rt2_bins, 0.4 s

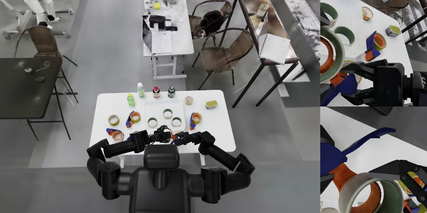R 375 -108 123, 21 54 -82, 87 29 41, 44. L 396 -38 188, 46 -62 -64, -88 -23 -41, 87. Camera -100 -17 1474, 49 3 -87, 3 -100 -2

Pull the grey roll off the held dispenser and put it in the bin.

0 128 128 128 128 128 128 255 142 135 163 120 136 149 147
